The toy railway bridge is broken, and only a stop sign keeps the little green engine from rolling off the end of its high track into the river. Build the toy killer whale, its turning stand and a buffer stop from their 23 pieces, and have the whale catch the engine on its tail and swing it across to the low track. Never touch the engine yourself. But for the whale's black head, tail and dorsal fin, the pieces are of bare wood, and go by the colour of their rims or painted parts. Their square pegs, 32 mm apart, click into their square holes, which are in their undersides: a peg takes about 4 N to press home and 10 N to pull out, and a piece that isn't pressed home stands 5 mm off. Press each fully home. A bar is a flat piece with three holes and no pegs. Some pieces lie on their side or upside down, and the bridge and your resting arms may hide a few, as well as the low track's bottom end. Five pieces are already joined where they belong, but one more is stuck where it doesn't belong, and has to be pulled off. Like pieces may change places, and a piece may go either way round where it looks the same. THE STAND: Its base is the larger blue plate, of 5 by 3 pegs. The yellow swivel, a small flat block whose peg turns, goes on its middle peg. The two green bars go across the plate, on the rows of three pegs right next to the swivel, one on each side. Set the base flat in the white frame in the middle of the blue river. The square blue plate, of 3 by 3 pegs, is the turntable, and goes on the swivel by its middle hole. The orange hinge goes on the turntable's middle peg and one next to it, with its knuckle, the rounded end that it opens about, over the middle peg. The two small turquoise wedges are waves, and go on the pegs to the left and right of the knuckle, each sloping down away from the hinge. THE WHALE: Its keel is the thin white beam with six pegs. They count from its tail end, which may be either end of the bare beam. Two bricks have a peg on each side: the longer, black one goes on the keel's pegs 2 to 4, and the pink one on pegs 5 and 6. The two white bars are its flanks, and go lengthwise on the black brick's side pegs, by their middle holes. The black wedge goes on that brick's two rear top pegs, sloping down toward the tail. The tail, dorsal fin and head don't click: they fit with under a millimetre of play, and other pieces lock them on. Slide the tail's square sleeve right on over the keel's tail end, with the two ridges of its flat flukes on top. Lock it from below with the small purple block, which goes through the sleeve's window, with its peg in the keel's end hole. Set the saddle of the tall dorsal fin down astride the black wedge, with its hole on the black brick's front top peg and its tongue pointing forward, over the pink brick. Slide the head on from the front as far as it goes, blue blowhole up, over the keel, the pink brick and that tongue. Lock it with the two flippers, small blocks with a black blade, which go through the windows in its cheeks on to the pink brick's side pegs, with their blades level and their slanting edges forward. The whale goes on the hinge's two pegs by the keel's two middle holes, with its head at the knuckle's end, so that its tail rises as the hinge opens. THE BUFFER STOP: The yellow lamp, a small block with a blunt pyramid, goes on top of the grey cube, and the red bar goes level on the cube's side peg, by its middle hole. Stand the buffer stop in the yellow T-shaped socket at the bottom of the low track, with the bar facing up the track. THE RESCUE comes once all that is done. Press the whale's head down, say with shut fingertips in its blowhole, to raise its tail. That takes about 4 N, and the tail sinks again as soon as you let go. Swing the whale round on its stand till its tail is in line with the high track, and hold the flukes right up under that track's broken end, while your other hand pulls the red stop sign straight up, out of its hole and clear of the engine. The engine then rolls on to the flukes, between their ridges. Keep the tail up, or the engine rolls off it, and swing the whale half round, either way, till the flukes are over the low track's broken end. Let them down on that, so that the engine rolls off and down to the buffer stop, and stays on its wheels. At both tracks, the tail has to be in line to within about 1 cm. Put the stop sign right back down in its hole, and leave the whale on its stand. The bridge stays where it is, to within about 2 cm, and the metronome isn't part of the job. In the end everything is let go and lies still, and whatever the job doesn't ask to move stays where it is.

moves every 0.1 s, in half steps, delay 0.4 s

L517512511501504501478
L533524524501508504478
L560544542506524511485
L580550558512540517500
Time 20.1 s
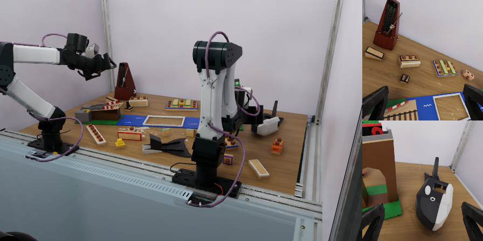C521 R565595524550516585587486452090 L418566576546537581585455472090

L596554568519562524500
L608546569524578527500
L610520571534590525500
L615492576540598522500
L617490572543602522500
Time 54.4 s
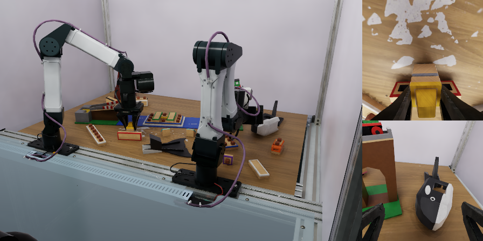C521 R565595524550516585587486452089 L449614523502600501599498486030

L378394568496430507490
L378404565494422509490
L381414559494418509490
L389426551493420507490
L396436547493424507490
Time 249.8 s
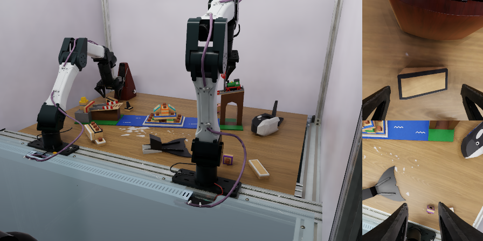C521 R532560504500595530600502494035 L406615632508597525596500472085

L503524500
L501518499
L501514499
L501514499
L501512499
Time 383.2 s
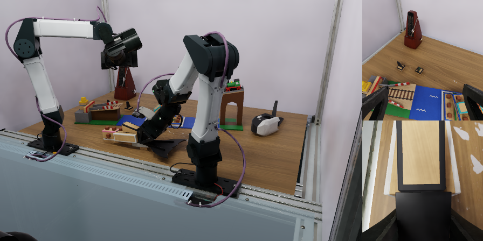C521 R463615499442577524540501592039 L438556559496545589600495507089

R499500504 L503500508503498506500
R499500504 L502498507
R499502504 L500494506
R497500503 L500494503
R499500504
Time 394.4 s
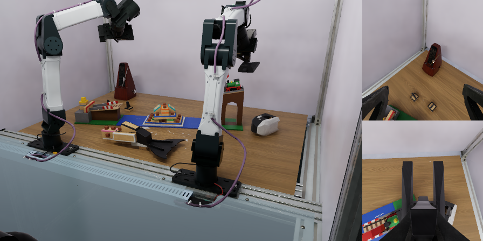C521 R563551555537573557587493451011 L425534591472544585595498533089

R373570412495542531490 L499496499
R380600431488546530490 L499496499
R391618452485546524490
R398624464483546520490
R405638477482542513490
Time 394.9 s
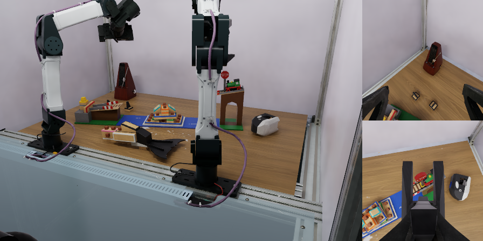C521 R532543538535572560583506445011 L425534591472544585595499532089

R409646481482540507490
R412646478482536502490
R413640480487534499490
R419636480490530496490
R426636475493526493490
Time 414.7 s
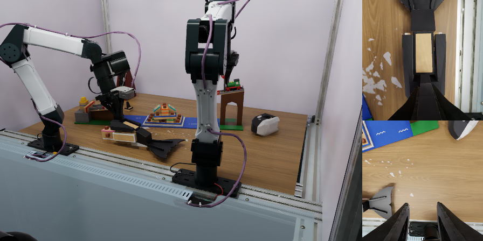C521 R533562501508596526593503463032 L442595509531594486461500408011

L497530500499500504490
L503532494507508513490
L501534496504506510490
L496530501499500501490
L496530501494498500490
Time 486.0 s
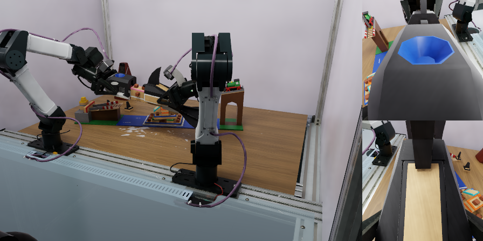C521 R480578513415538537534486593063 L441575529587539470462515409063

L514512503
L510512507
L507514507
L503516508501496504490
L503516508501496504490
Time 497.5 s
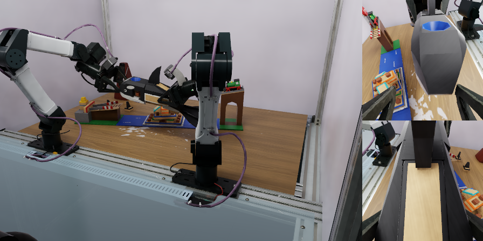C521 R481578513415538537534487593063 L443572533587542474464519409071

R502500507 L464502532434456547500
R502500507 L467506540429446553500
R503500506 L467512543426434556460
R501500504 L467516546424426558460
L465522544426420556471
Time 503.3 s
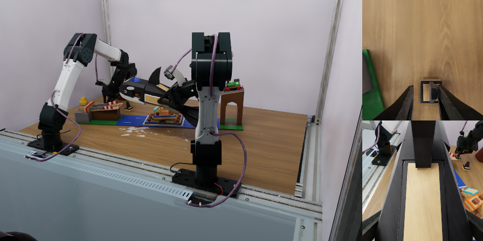C521 R480578513416539537535486593063 L405614605454587518540502592028

L506510511
L507510510
L506508508
L506508508
L506508508
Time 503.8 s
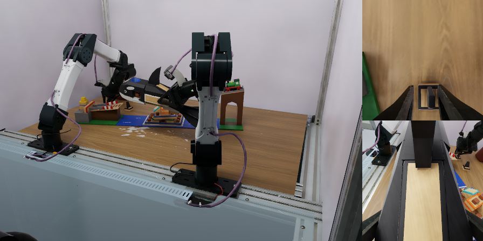C521 R480578513416539537535486593063 L405615606455587519539501592028

L504504507
L503502503
hold
hold
hold
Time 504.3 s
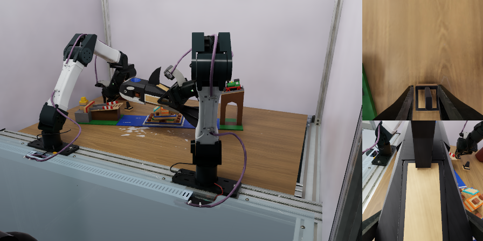C521 R480578513416539537535486593063 L405616607455587520540500592028

hold
L500498500500500500472
L501498499500500500472
L501498499500500500486
hold
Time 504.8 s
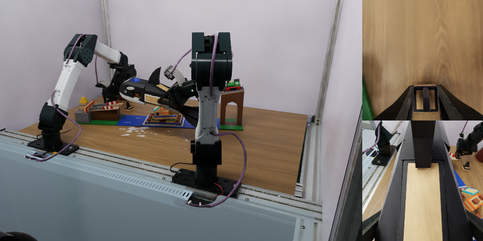C521 R480578513416539537535486593063 L405616608455587520541500591028

L500498500500500500496
hold
R490502507510498498490 L500478500
R480504514520494497490 L501460499
R471506522538488495490 L501432496500502500496
R466502532554484494490 L504406496501504499496
R469500540565482494490 L512382476503522500496
R472498543572480492490 L518364456504538499496
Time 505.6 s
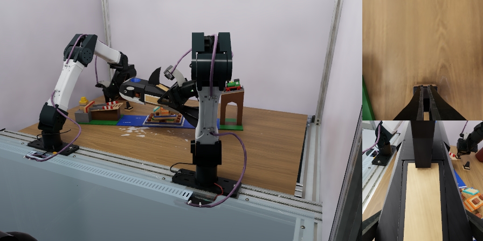C521 R480579513415538537534486593063 L405616607455587520541500591005

R474494541578480492490 L526356430506556497495
R474490539581478492490 L534362416504570499496
R471486536583476492490 L537386410503580500496
R469486531585474493490 L540408416501584499496
R471484527585472493490 L544424417501590499496
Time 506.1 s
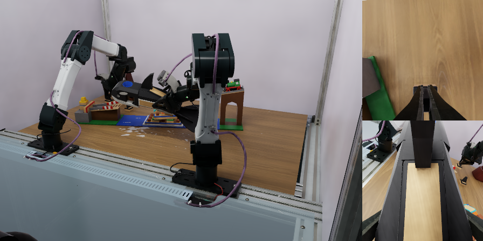C521 R474582515413532536523463590063 L406604605457587523549501587005

R469486523585472493490 L551428419501594496496
R469484523585472493490 L557432419503598491496
R469486523585472493490 L561434417503600491496
R468486524585472493490 L561438417503602491495
R468482527586474495490 L564440417501604493496
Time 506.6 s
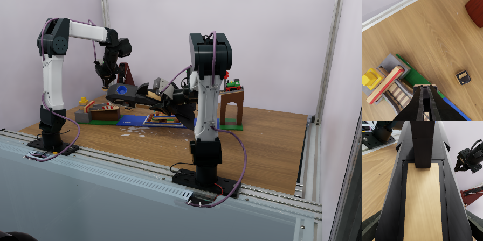C521 R470583520410524535511433573063 L410585588468586539580502560005

R466476532582476496490 L565442413501604493496
R467470537581478498490 L565444410500606492496
R467470537569484498490 L562446402498606493495
R468474536558488498490 L560448393497606494496
R478478529542494499490 L559446385497606497495
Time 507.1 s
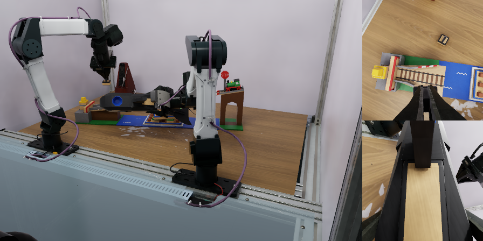C521 R464586522405515526496409540063 L418572569499586550600501501005

R486480526530498501490 L564438380497606494496
R495482523521500501490 L566430372500604492495
R497484523516502501490 L568430365500602489495
R497486523514502500490 L563452361497592489495
R497486523513504501490 L559470365497580489496
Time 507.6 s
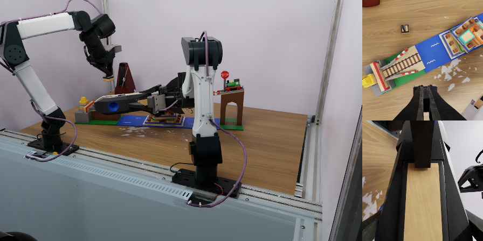C521 R459585525402510519492401512063 L427565552526587541583501444005

R499488521511504500490 L544506398496556490496
R499494516507504501490 L534530427497538489495
R500498511 L524544462494520489495
R500500508 L527538481496510484496
R500502506 L534508491497508480495
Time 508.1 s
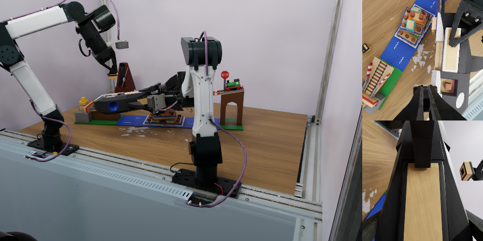C521 R458583526402509518492400506063 L437558529544588521540502408005

R501500504 L537488491498506479495
L534476491498506479495
L530476490497506480495
L525478491496506482495
L524478490497506483495
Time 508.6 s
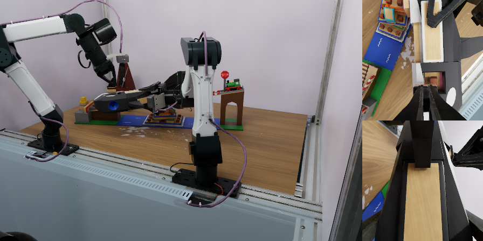C521 R458583528402508519493400503063 L437569523542590515531502405005

L521480490497506486495
L517486491497504489495
L510492496498502493495
L506494497
hold
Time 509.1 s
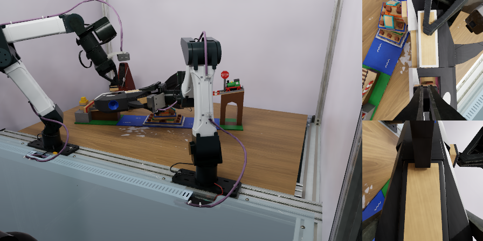C521 R458583528402508520493400504063 L439567523546587515530500405005

hold
hold
hold
hold
hold
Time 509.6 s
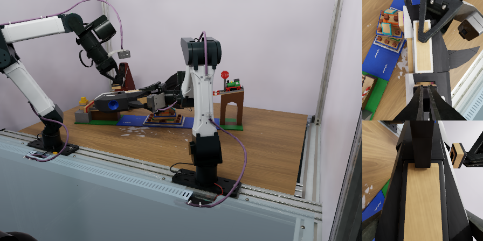C521 R458583528402508520493400504063 L441566522551585513529498404005

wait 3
L499504501
L500508503
L501512501
L503514503
L503516503
L504516504500500503496
L504516504
L504516504
L506516503
L506514503
L506510503
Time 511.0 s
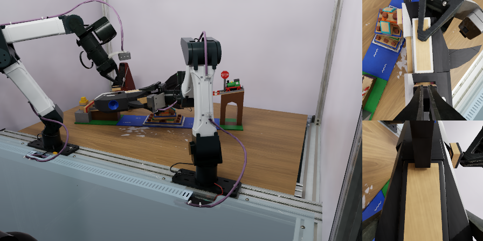C521 R458583528402508520493400504063 L441567522550586513528498404005

L504510504
L503510503
L503512503
L503510503
L503508503
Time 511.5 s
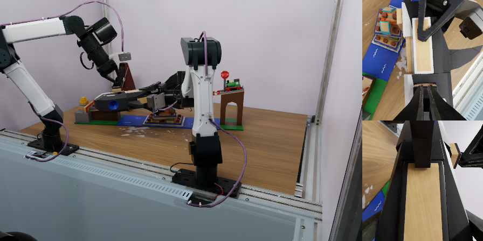C521 R458583528402508520493400504063 L441568522550586513528498404005

L501504501
hold
hold
hold
hold
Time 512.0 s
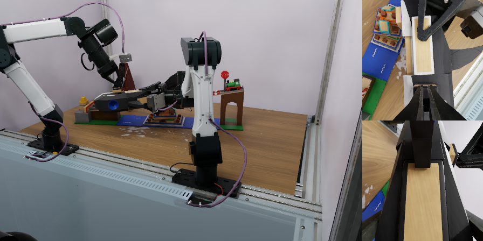C521 R458583528402508520493400504063 L442569522550586513528498404005

L497500500
L494500500
L494500500
L496498499
L496498499
L496498499
L496498499
L496498499
L496498499
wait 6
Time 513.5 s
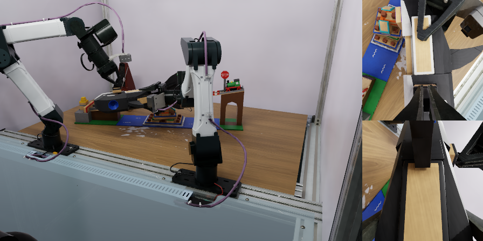C521 R458583528402508520493400504063 L442569522550586513528498404005

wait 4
L503506500500500503496
L504510501500500506496
L506514503500500506496
L507518504499500507496
L507514504499500507496
L506510503
L506506503
L504502501
L506502503
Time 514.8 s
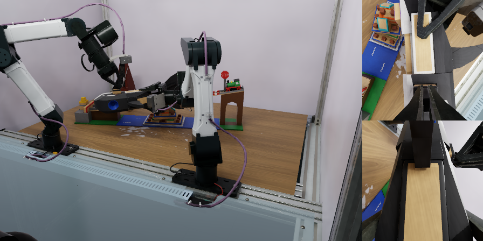C521 R458583528402508520493400504063 L441570522548587512528498404005

L506502503
L506502503
R499496501 L504500501
R499494501 L504498501
R499492501 L504498501
R499492501 L504498501
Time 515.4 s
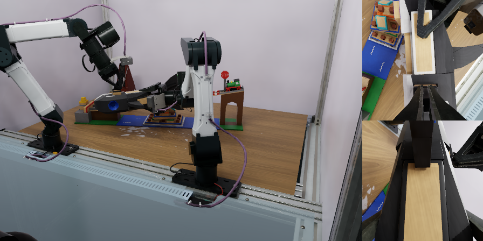C521 R459584528402508520493400506063 L442571522546588512528498404005

R499492501 L503498503
R499492501 L503498503
R499492501 L504498501
R499492501 L503498500
R499492501 L503498500
R497492500 L501498501
R497492500 L501504501500498494496
R499494501 L500510500497498492496
R499494501 L499518499497498489496
R497494500 L499524496496498487496
R499478501509498503490 L487542493493498502496
R499460501516496504490 L476558488489498514496
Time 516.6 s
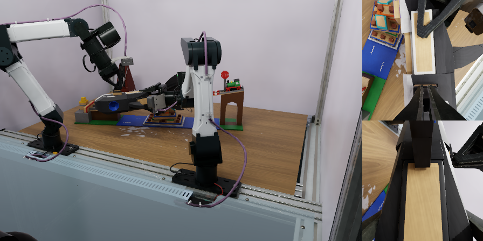C521 R459584528402508520492400505063 L442572522546588512528499404005

R497442500521494507490 L466568483482500524496
R496426499528492508490 L453576479478500531496
R497422497530492510490 L449580475482500530495
R496424496531492508490 L446576472489500528496
R497428494528492508490 L442570474489500523495
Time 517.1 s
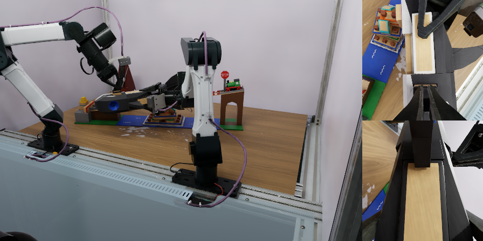C521 R459584528403508521492400505063 L441572522552584514528499404005

R497430494527492507490 L440572478485498521496
R499430496526492508490 L442572477486500523496
R499430496526492508490 L443574472490502524496
R500430497523492508490 L447570474486502531495
R500430497523494508490 L452566478482500538495
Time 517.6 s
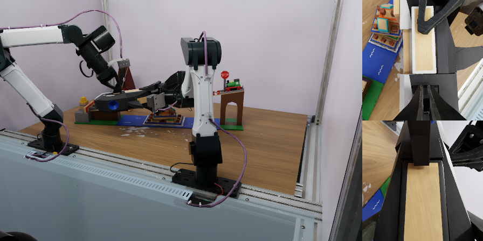C521 R458582528402507521493400502063 L441574522554583514529498404005

R503474497506498503490 L483530492488500527495
R504518499486502497490 L513496501493500513495
R503524500487500496490 L507500498493502510495
R499532499487500496490 L500506497493500507495
R494534497490500496490 L494508494496500504495
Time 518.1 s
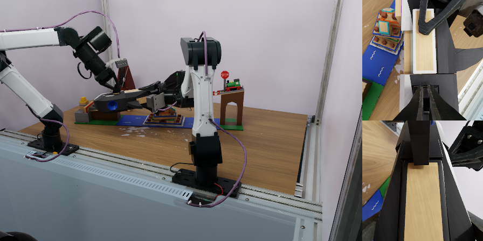C521 R458582528402507520493400501063 L440574522557581515529498404005

R493536496490500496490 L493510493494500506495
R493536496489500494490 L494512494494500506495
R493536496489500494490 L494512494494500506495
R493538496489500494490 L493512493496502504495
R493536496489500494490 L493512493496500504495
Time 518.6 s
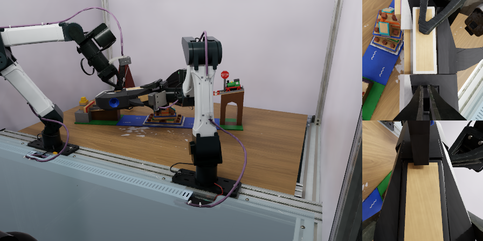C521 R460580528402506521494400501063 L442572523554583514529498404005

R493536496489500494490 L493512493496500504495
R493536496490500496490 L494512494496500504495
R494534497490500496490 L494512494
R499532499490502496490 L497508497
R500530500491502497490 L499508499
R500526500491502497490 L500504500
